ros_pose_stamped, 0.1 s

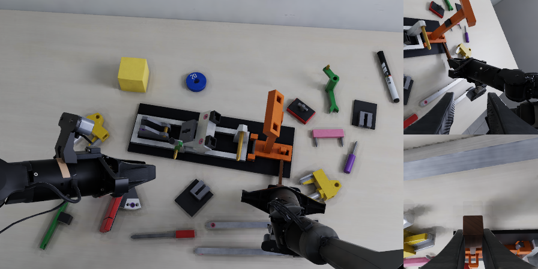R 285 -153 38, 55 -3 -83, 6 100 0, 16. L 218 104 296, 34 -80 -49, -37 -59 72, 31. Camera -1 -14 951, 40 4 -91, 10 -99 0
right_pose: {position: {x: 0.2852, y: -0.1527, z: 0.0375}, orientation: {x: 0.029, y: 0.957, z: -0.010, w: 0.288}}
right_gripper: {position: 0.0157}
left_pose: {position: {x: 0.2178, y: 0.1038, z: 0.2964}, orientation: {x: 0.858, y: -0.088, z: 0.246, w: 0.443}}
left_gripper: {position: 0.0311}

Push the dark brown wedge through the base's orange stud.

right_pose: {position: {x: 0.2952, y: -0.1507, z: 0.0391}, orientation: {x: 0.037, y: 0.955, z: -0.006, w: 0.296}}
right_gripper: {position: 0.0000}
left_pose: {position: {x: 0.2179, y: 0.1037, z: 0.2967}, orientation: {x: 0.858, y: -0.088, z: 0.246, w: 0.443}}
left_gripper: {position: 0.0319}
